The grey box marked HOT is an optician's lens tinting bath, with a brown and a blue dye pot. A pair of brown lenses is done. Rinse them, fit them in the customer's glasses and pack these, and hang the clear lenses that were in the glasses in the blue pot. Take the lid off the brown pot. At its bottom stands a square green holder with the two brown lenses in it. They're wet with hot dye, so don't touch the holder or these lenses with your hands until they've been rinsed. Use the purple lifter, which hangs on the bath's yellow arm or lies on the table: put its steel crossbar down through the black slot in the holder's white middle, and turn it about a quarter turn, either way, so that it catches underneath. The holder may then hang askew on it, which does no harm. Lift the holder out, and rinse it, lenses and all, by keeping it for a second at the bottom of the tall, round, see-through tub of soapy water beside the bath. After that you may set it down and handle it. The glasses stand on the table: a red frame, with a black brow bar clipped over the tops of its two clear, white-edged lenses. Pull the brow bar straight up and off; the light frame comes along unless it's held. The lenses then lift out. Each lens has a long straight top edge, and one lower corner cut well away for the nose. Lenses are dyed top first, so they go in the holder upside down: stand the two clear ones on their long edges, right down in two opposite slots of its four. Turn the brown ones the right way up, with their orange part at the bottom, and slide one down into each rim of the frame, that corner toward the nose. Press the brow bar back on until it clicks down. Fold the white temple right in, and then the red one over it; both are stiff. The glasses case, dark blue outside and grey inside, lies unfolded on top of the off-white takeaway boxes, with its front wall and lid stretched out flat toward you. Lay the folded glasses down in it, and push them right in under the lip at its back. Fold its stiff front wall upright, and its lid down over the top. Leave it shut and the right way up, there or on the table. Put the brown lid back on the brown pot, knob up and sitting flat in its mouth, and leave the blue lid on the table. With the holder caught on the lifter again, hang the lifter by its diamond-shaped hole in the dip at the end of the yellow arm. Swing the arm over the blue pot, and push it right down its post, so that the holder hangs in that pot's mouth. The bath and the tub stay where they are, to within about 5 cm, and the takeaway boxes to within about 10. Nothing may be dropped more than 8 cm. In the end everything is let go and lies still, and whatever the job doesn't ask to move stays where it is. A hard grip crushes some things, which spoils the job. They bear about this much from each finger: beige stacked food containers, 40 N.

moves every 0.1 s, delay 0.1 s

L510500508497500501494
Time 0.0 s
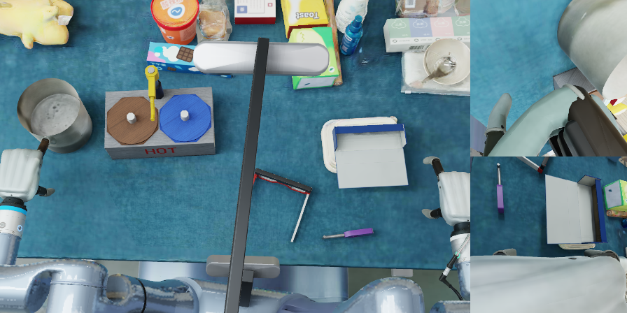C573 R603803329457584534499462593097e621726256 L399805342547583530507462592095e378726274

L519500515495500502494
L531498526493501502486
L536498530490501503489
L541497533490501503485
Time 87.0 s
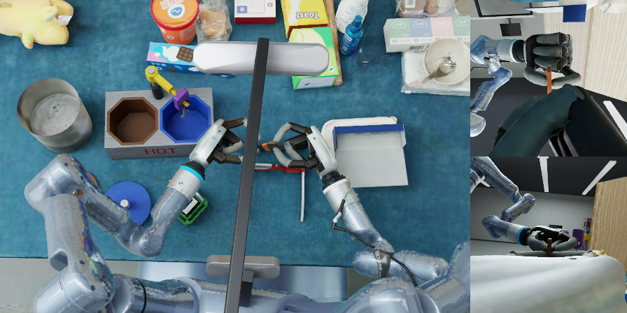C573 R521794350401486501502491600004e605756276 L511791350598483492507496600020e421752321

R512521501498501471500
R511521501498501471500
R510520500497501472500
R510520500498501472500
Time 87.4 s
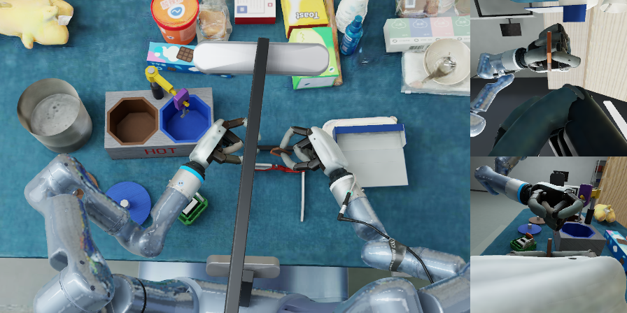C573 R526804350405531501499494600004e609749278 L511791350598483492507496600020e421752321

R509520500498502471500
R509522500498502470500
R508521500498501471500
R507522499499501471500
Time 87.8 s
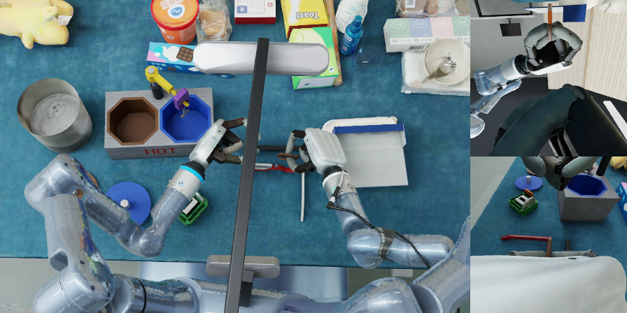C573 R530814350428570500497497600004e603747290 L511791350598483492507496600020e421752321

R507522499499501471500
R503523498499501482500
R501523500499501493500
R501519499
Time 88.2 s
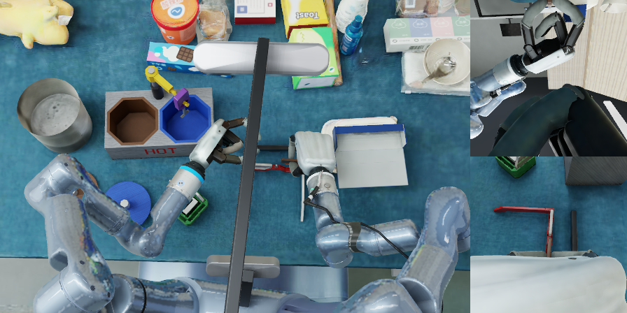C573 R533823350450587500498500600004e594751298 L511791350598483492507496600020e421752321

R499512499
R499506499
R501503500
hold
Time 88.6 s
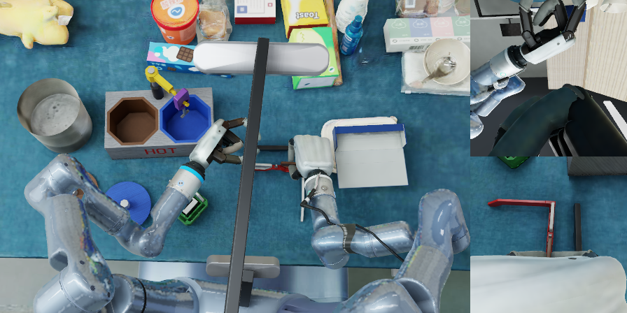C573 R532826350450587499498500600004e592753298 L511791350598483492507496600020e421752321

hold
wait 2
R501504499
R500508498
R499510498
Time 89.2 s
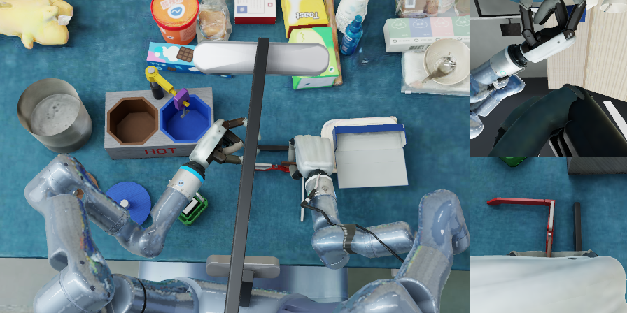C573 R533827349451587499498500600004e592753298 L511791350598483492507496600020e421752321

R499508499
R500505499
R499505499
R499505500
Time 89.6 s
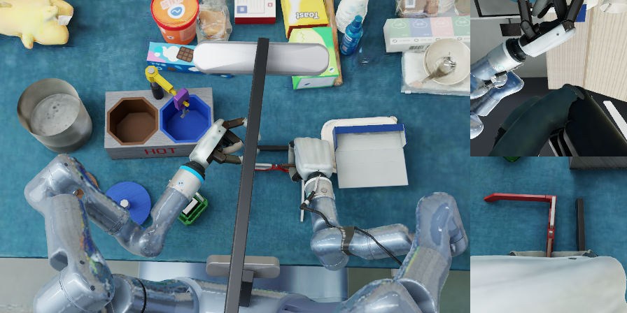C573 R533830349451587499498500600004e591755297 L511791350598483492507496600020e421752321

R499506500
R499507500
R499506499
R499502499
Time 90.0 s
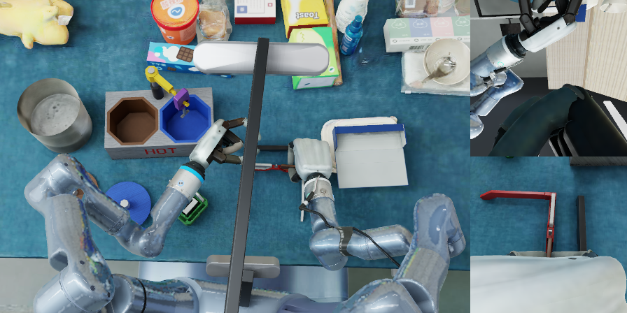C573 R533832349451587499498500600004e591756297 L511791350598483492507496600020e421752321

hold
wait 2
R500500499500500500526
R500500500500500500526
R500500500500500500516
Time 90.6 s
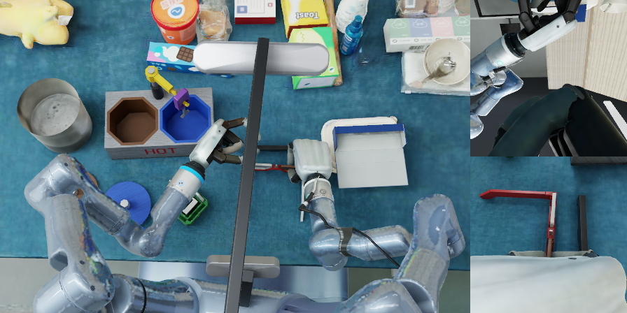C573 R533832349450587499498500600018e591756296 L511791350598483492507496600020e421752321

R500500500500500500505
hold
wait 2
R500491500
R500481500
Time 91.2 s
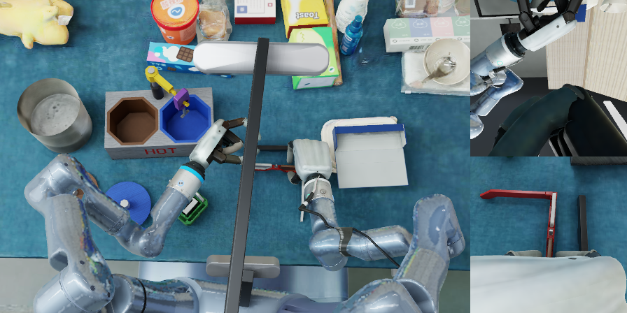C573 R532831349451587499498500600020e590756297 L511791350598483492507496600020e421752321

R492478502
R484481502501501501500
R467488501500500503500
R457494501500500503500
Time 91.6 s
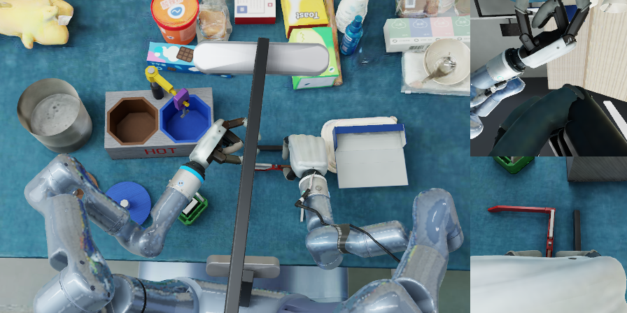C573 R526824350450586500498499600020e587755299 L511791350598483492507496600020e421752321

R463497501
R475498500500500502500
R490500501
R497500500
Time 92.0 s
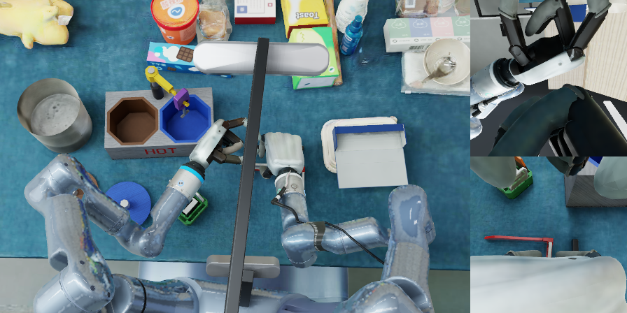C573 R515823350447585500497499600020e579758302 L511791350598483492507496600020e421752321

hold
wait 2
R500507500 L496501500500500495500
R500514501 L491502500500500489500
R500517500 L486505499500501485500
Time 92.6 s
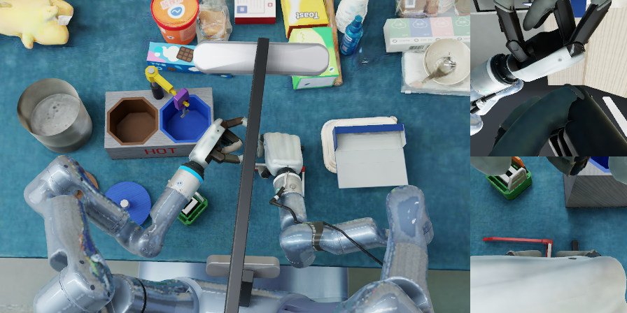C573 R515826351447585500498499600020e578759301 L509791350596474493507496600020e420754319

R500515499 L484504498500501482500
R500515499 L487504498500500487500
R500515500e493501502 L492503497500500491500
R500509500e494499503 L496500499500500495500
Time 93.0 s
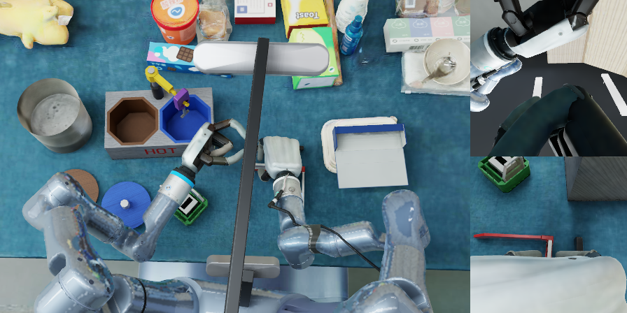C573 R515832351447585500499499600020e577761300 L504792350589455493506496600020e419759314

R500503499
R500501500500501500477
R500501500500501500477
R500500500500500500494
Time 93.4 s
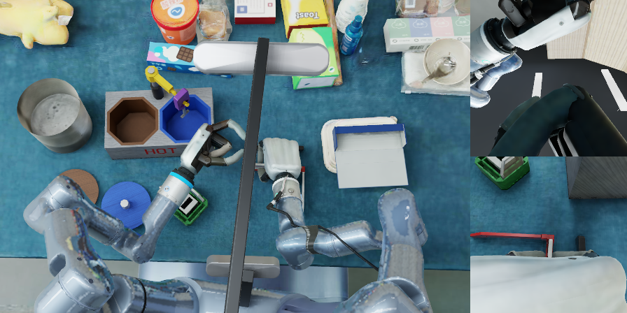C573 R515832350447585500499499600004e576761301 L504792350589454493506496600020e419761313

hold
hold
hold
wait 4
R500493500
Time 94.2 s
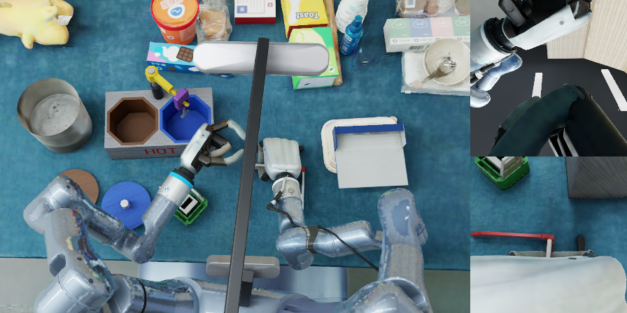C573 R515832350447585500498499600004e576760301 L504792350589454493506496600020e419761313

R500486500
R501482502
R501482502
R502472502500501507500
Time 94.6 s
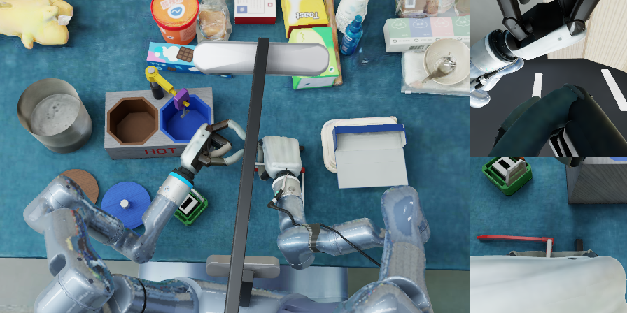C573 R515827350447585499498499600004e579758302 L504792350589454493506496600020e419760313

R503462502501501513500e526481504
R506465503501501521500e541481492
R506472501501500528500
R509478500501499529500
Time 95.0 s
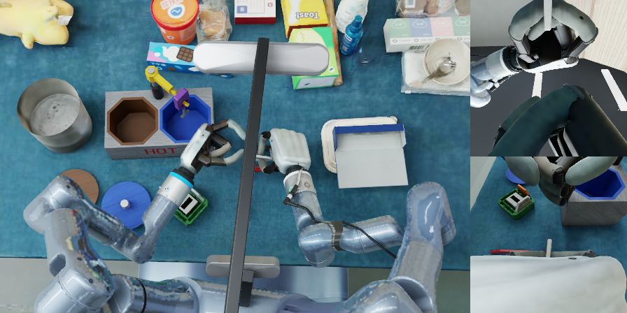C573 R515813350423564501500498600004e591753298 L504792350589454493506496600020e419760313

R508478499502499528500
R508479499502499528500
R508479499501499529500
R508480499501499528500
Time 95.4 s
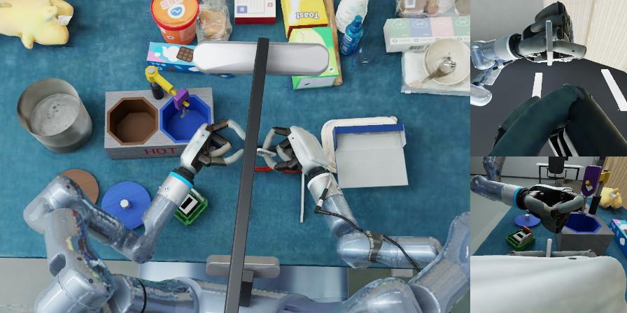C573 R517801350402518502501496600004e604753283 L504792350589454493506496600021e419760313

R507480499502499527500
R505480499503499528500
R504480499503499528500
R497483498503499523500
